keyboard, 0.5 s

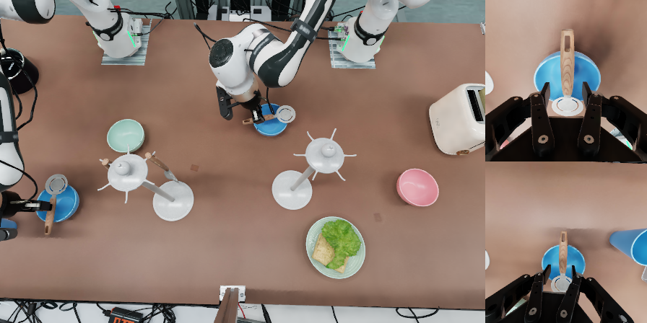R -641 810 121, 0 100 9, -100 0 0, 50. L 65 814 461, 33 94 7, -18 -1 98, 50. Camera 931, 0 95 32, 100 0 0

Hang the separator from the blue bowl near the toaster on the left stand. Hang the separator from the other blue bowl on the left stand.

R> f27 L> d9 f25 w2
